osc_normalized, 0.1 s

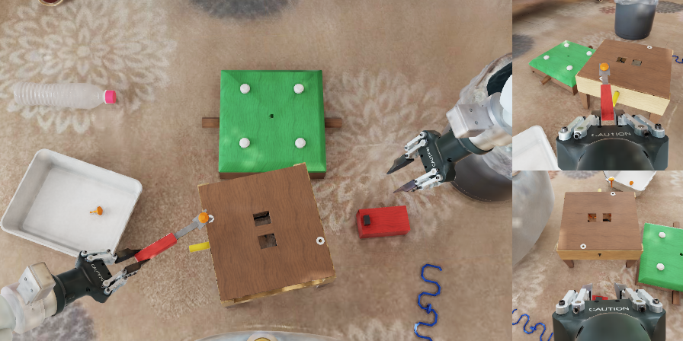R 442 -222 282, -14 48 -87, 96 27 -1, 36. L 303 227 217, 47 -64 -60, -80 -60 2, 20. Camera 106 14 1238, 34 1 -94, 4 -100 0

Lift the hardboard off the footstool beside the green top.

[0.000, 0.000, 0.000, 0.000, 0.000, 0.000, 0.28, 0.005, 0.148, 0.007, -0.006, -0.001, -0.005, 1.00]
